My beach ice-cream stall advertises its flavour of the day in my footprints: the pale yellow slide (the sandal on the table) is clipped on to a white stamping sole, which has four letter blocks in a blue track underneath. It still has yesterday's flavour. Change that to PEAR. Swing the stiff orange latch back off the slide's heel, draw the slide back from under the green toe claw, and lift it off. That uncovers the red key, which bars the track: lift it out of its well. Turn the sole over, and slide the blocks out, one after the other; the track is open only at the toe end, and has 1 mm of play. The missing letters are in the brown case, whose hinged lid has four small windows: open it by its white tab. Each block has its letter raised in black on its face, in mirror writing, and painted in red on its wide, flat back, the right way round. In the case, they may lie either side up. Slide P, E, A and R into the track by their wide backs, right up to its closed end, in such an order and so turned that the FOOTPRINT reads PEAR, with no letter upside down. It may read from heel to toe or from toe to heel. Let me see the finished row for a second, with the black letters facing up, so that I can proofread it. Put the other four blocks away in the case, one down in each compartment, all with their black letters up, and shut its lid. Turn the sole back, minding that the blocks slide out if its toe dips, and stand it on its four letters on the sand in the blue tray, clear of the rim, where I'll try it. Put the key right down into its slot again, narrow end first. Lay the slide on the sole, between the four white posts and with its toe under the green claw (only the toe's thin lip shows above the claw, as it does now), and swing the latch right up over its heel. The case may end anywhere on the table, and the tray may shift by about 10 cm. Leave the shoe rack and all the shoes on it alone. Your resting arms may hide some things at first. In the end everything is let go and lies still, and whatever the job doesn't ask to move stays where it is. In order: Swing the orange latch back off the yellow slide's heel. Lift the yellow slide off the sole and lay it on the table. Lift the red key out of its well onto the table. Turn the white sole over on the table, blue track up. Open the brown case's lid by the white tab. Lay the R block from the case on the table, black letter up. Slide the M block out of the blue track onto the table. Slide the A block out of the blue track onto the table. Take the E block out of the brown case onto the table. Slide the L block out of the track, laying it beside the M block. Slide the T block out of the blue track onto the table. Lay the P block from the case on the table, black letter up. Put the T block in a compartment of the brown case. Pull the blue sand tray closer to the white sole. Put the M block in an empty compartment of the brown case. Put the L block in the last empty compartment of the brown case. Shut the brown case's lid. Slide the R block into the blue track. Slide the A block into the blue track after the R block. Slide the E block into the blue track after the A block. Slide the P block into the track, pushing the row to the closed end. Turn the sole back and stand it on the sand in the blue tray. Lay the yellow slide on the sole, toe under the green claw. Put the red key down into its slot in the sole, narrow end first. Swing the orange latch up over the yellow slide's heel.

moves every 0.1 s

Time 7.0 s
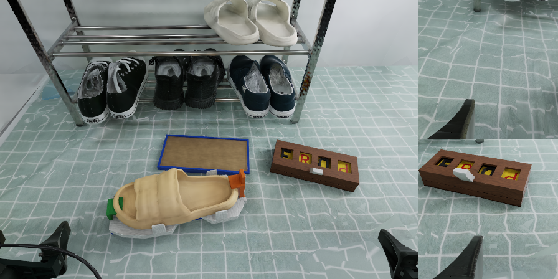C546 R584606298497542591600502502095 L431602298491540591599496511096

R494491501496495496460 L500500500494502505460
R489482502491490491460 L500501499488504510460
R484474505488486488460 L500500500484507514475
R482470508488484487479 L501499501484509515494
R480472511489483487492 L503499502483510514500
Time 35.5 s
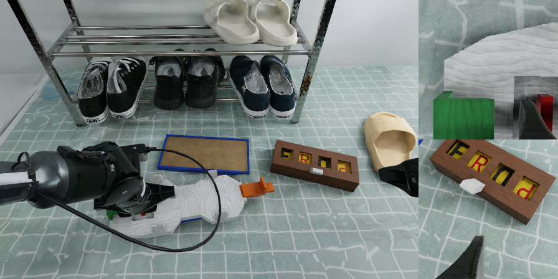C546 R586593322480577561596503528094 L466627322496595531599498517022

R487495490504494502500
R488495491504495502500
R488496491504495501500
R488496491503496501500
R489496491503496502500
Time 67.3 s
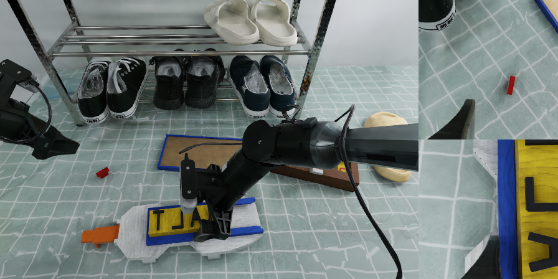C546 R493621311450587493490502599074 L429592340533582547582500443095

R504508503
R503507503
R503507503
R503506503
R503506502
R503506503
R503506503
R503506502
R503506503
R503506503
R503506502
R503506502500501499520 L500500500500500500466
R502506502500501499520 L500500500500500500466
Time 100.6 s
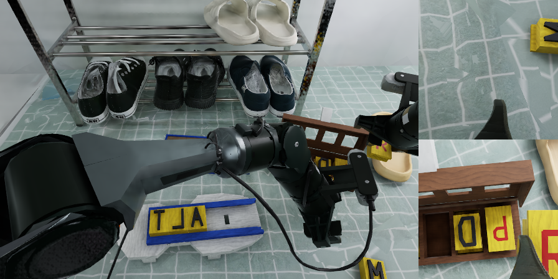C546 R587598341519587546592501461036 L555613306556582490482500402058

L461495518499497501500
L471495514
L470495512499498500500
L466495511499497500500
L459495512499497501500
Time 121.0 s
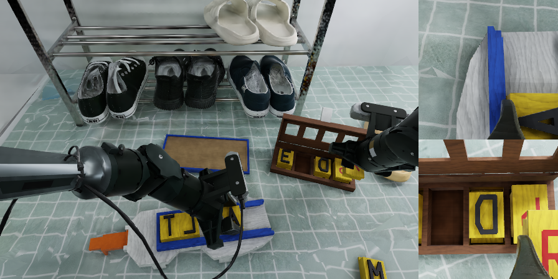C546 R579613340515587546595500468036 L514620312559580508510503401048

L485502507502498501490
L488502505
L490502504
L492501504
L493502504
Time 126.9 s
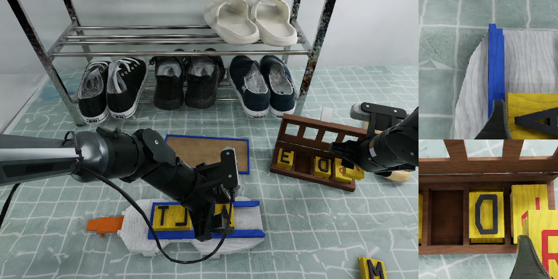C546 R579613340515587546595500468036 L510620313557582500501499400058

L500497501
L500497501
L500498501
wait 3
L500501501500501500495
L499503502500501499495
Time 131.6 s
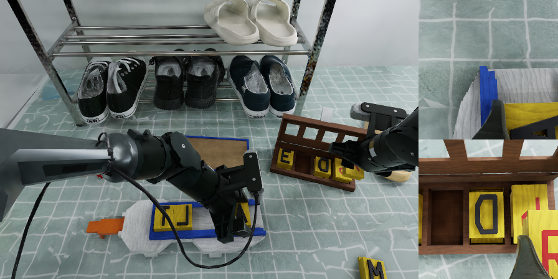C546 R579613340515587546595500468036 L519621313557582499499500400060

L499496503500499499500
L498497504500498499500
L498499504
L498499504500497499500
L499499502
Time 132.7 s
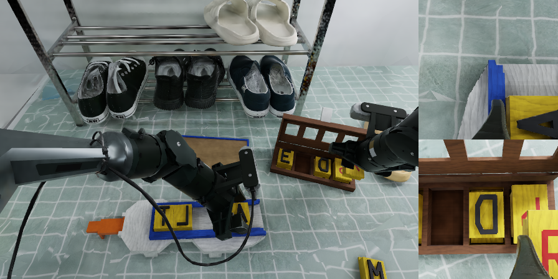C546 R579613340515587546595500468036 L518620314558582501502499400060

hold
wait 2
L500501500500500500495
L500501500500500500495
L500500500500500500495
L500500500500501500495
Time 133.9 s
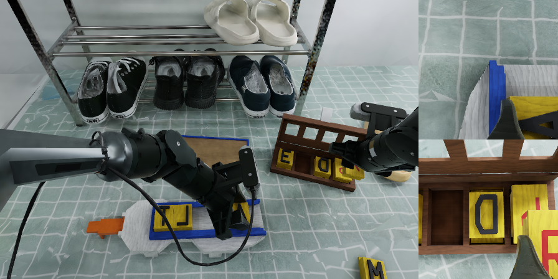C546 R579613340515587546595500468036 L518620314558581501502500400048

L501500501500500500495
L500500501501500500495
L500500500500500500509
hold
hold
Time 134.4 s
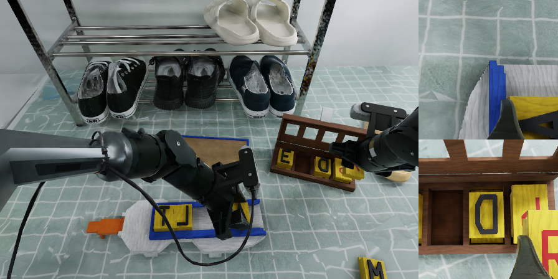C546 R579613340515587546595500468036 L518620314558581501502500400048

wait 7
L506501501501501500500
L512502502
L523502503
L532501502
L524501501
L522501500
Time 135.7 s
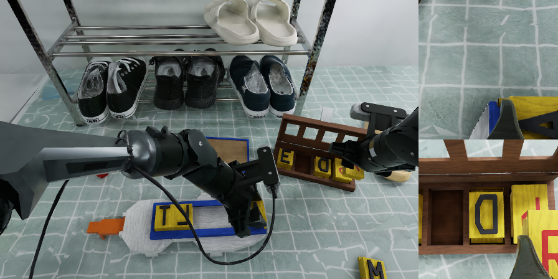C546 R579613340515587546595500468036 L527620315558581501502500400048

L522500500
L523500500
L517501499
L513500499
L512500499
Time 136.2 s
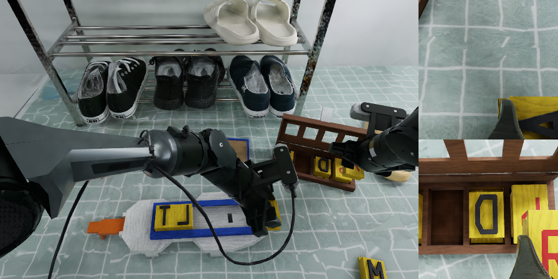C546 R579613340515587546595500468036 L533620315558582501502500400048

L512500499
L512500499
L511500499
L511500499
L510500499
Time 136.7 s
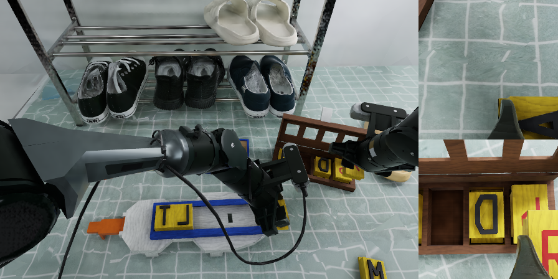C546 R579613340515587546595500468036 L537620315558582501502500400048

L508501498
L505501498
L503501498
L502500499
L502500499
L502500499
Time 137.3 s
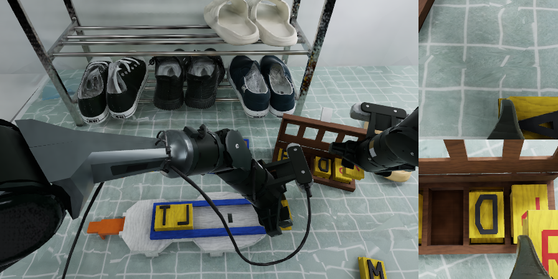C546 R579613340515587546595500468036 L538620315558582501502500400048

hold
hold
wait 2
L503503490500508499490
L506506480500515499490
L509508471500521499490
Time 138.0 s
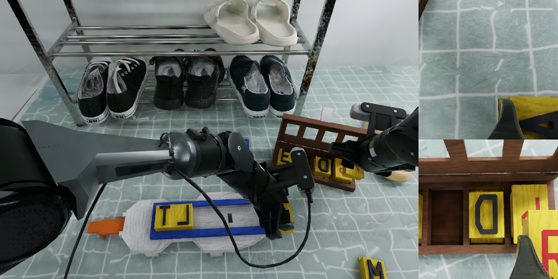C546 R579613340515587546595500468036 L540621313558582498494502400048

L510508466499523500490
L507504474498517500490
L505504477498515500490
L504505479498513499490
L505506479498514499490
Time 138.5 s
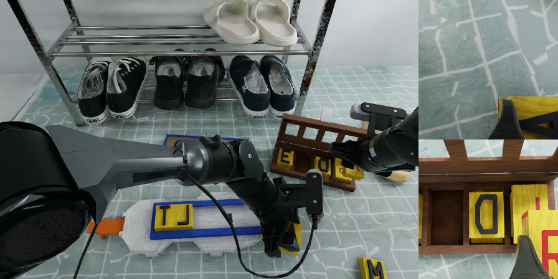C546 R579613340515587546595500468036 L542624304555582485471502404048

L504504483498510499490
L502505489498506500490
L501506492498503500490
L500507494
L500508494
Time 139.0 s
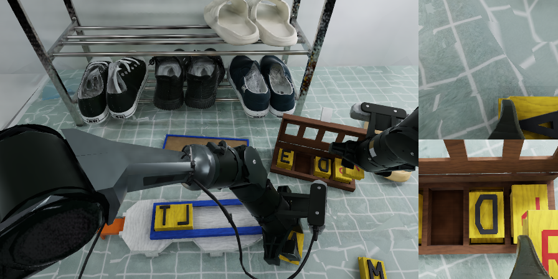C546 R579613340515587546595500468036 L543627301554582481465501406048

L500506495
L500508496
L499510496
L499508496
L498506496
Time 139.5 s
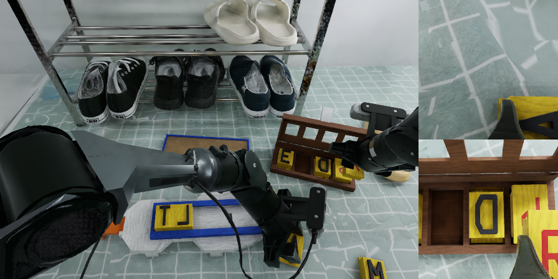C546 R579613340515587546595500468036 L543629301554582481465501407048

L498503495
L498502495
L498502495
L498502495
L498502496
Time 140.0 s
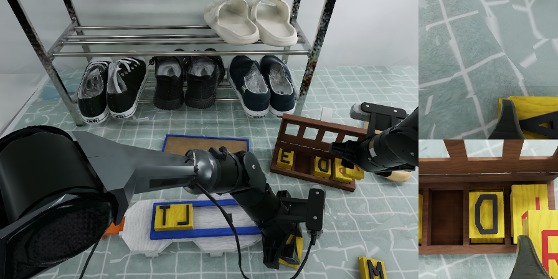C546 R579613340515587546595500468036 L543630301554582480465501406048

L499501498
hold
hold
hold
L500499500500501500514
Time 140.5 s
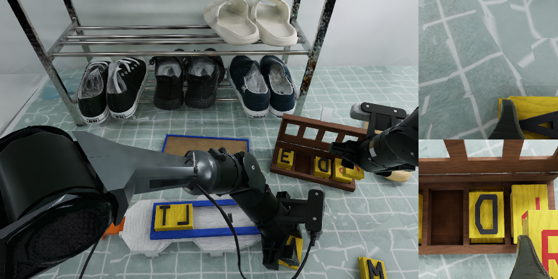C546 R579613340515587546595500468036 L543630300554581480465500406049

L500499500500501500512
L500500499500501500507
hold
hold
hold
R494493496498504507490
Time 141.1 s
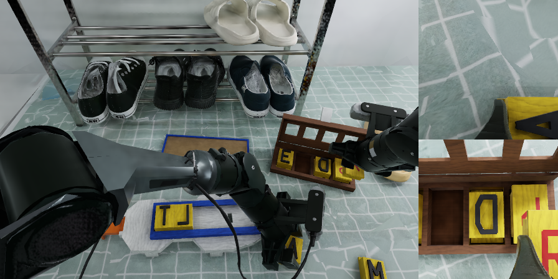C546 R579613340515587546595501468036 L543630300554581479464500407058

R488486492495507514490
R484481490494509517490 L499485501498498499500
R484479490494510518490 L497470502497497498500
R488482492495508515490 L496463504496496498500
R487481491495509516490 L493462506492492496500
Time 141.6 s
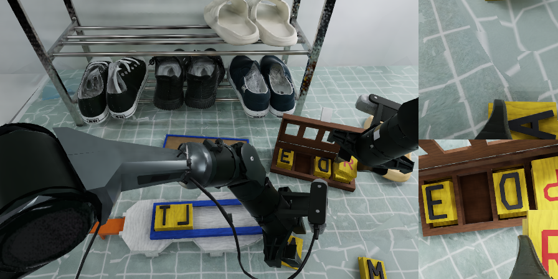C546 R572608337501593538588517457036 L542623299556579477465497406058

R485479489494510518490 L488464508488488494500
R483476488493511520490 L486465508484485493500
R481475487493511521490 L485465506482483492500
R481475487493511522490 L485465505481483492500
R480475487493511522490 L485465504481483492500
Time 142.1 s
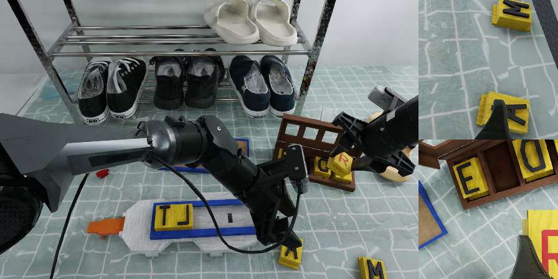C546 R565601333481593530573534441036 L537609302568568473483479404058

R480474488493511522490 L486465505481484492500
R480474488493511522490 L486465505481484492500
R480474488493512522490 L485464505481484492500
R480474488493512522490 L485464505481484493500
R479474487492512522490 L485464505481484492500
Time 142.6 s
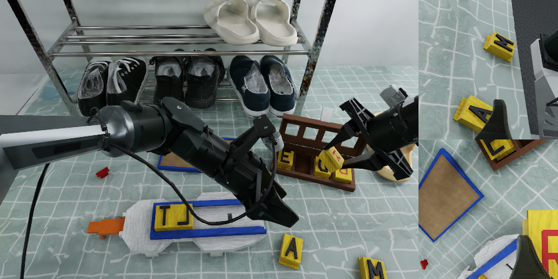C546 R558594329461588526554545429036 L532596304579556474499459409058

R479473487492512523490 L486465505481484492500
R479473487492512523490 L486465505481484492500
R480473487492512523490 L485465505481484492500
R480475486492511523490 L485465505481484492500
R480476485491511523490 L485465505480484492500
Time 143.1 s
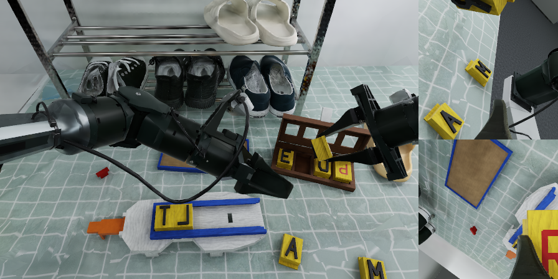C546 R549583325439575526524549416036 L526581307590540481513435425058

R479476485491511523490 L485465506480484492500
R479475486491512523490 L485465506481484492500
R479474486491512523490 L485465506481484492500
R480474487491512523490 L485465506481484491500
R480474487492511523490 L485465507481483491500
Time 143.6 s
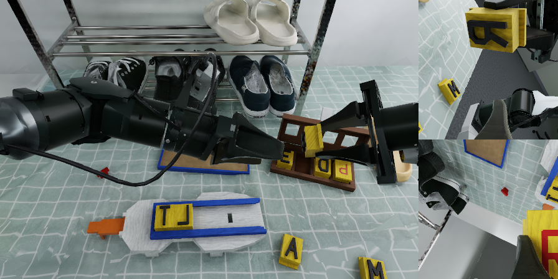C546 R541575320424557530495542409036 L521567309596527493519417448058

R480474487492511523490 L485466507481483492500
R480474488492511523490 L484466508481483492500
R480474489492512523490 L484467510481483492500
R481474489492512523490 L486473509484485493500
R481474489492512523490 L488479509487487495500
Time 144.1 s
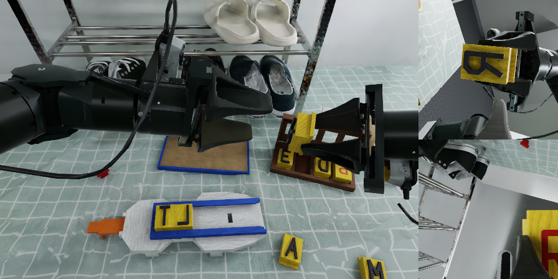C546 R534567316416539537474530408036 L516554311598517506518406471058

R484476491492511521490 L492488507492491497500
R488480493493509517490 L495495506495494498500
R491483495495508514490 L497498505498496499500
R493486496496506511490 L497499504499497500500
R495489496497504509490 L497500504
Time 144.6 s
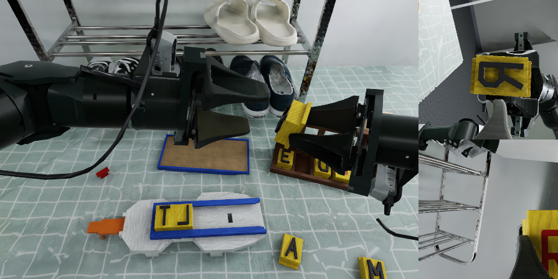C546 R528561313414524545457515411036 L515551312598515510517404478058

R496490496497504508490 L497499504
R496490496497504508490 L498500503
R495489496497504509490 L498500502
R496489496497504509490
R498492497498503507490
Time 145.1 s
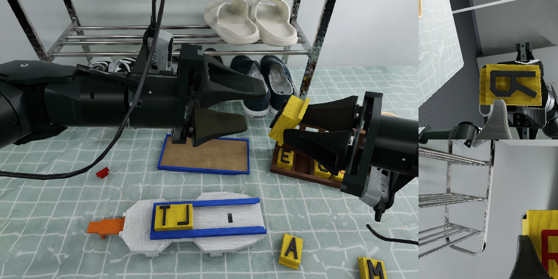C546 R526559312415519548453510413036 L514551313598516512518404479058

R499494498498502504490
R500495498499501503490
R500495498
R500495498
R500495498
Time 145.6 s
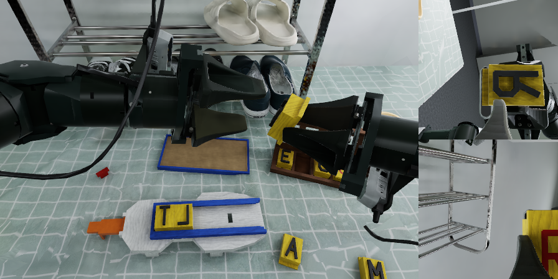C546 R526558312415517550451508413036 L514551313598516512518404479058

R500496498
R500498499
hold
hold
hold
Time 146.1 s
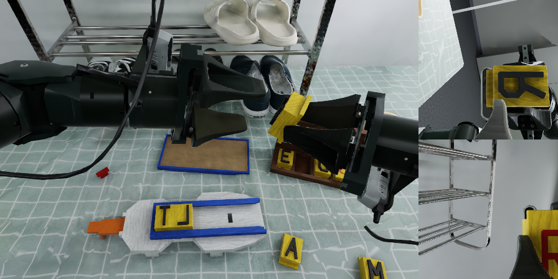C546 R526557312415516550451507413036 L514551313598516512518404479058

L508503502500500500506
L515505504500501500506
L514504504
L515504505
L515502505
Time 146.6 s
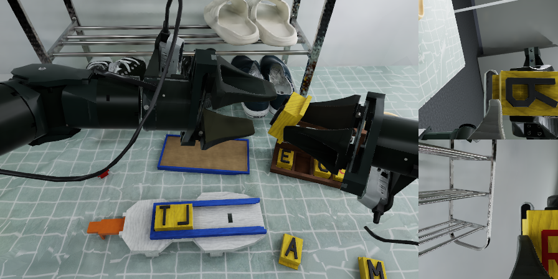C546 R526557312415516550451507413036 L518553313598516512518404480064

L516502505
L513501505
L511501504
L511501504
L512501504
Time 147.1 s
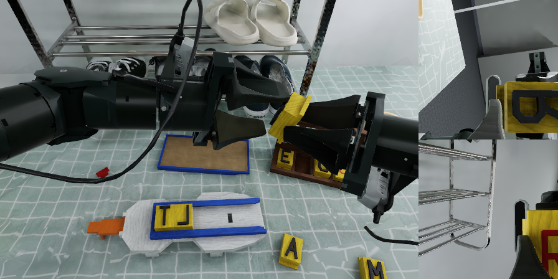C546 R526557312415516550451507413036 L521554314598516512518404480064

L512501504
L511501504
L508500503
L506499502
L504498501
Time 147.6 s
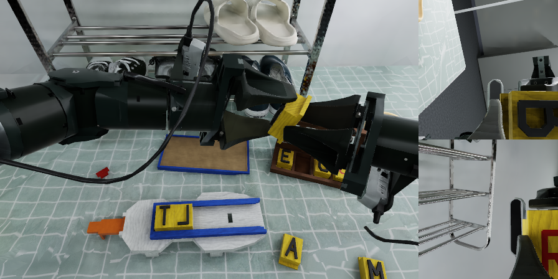C546 R526557312415516550451507413036 L523555315598516512519404480064

L504498501
L504498501
L504498501
L503499501
L502500500
hold
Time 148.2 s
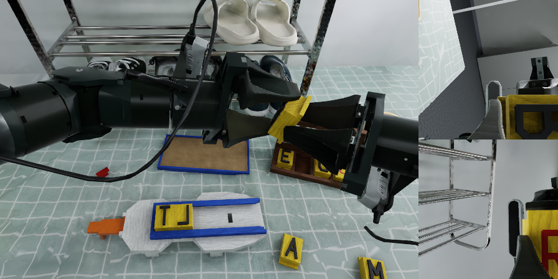C546 R526557312415516550451507413036 L524555316598516512518404479064

hold
L500500500500500500467
L500500500500500500467
L500500500500500500481
L500500500500500500484
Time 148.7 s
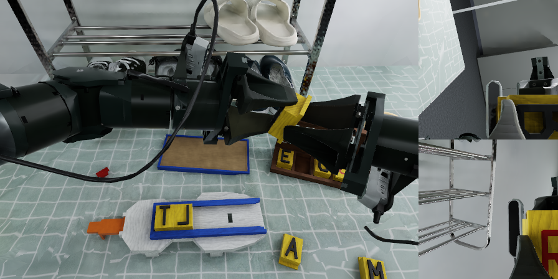C546 R526557312415516550450507413036 L524555316598516512518404479048

L500500500500500500484
L500500500500500500484
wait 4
R500500500500500500514
R500500500500500500513
R500500500500500500508
hold
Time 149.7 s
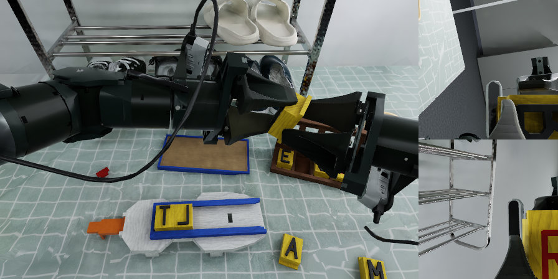C546 R526557312415516550450507413047 L524555316598516512518404479047

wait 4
R507501497500500499500
R513502494500500497500
R513515497502498489500
R510529501503497482500
R508538505504496477500
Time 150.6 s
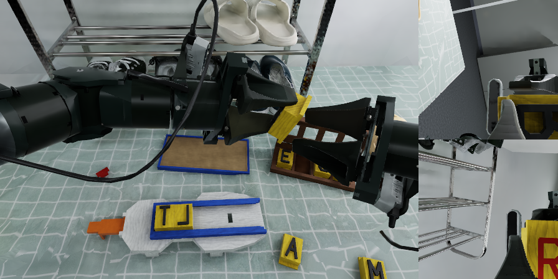C546 R530561311416524549453514413047 L524555316598516512518404479047

R508541507504495475500
R511541509504495474500
R513540511505495474500
R516537512506495474500
R517536512506494474500
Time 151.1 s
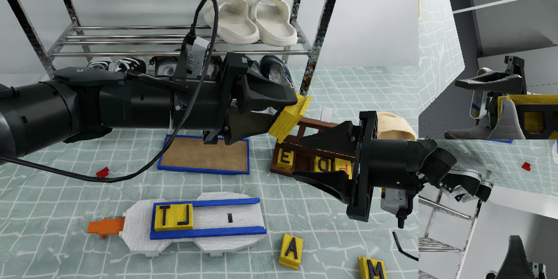C546 R533576312424549544468531410047 L524555316598516512518404479047

R520534513507494474500
R521533514507494474500
R523532515507493475500
R524531515507492475500
R525528515507491475500
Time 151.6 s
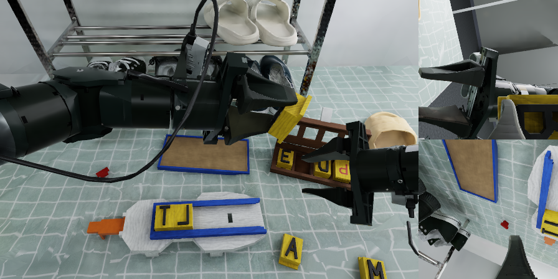C546 R541590315439569539490543410047 L524555316598516512518404479047

R526527515507491475500
R527525516507491475500
R528523516507490475500
R528521517507489475500
R528520517507488476500
